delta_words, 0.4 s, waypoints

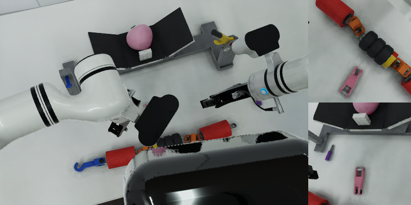R 127 803 324, -55 83 12, 74 42 52, 26. L -59 815 282, 5 98 17, -52 17 -84, 31. Camera 922, 0 93 37, 100 0 0

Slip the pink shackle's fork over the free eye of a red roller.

R left 1 up 2 away 1 cw 1 open 1 L right 28 up 4 away 27 tipaway 2 cw 14 tipleft 8 open 1
